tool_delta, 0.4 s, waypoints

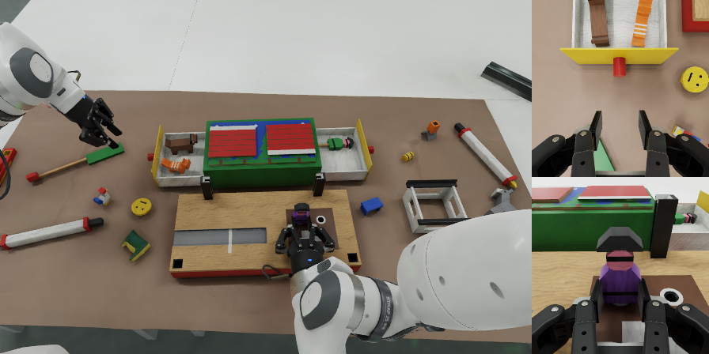R 88 757 395, -3 27 96, 100 1 3, 37. L -408 698 615, 37 93 2, 4 0 -100, 45. Camera 827, 0 82 57, 100 0 0

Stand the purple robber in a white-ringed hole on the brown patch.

R501500500500499500517 L500500500500500500499
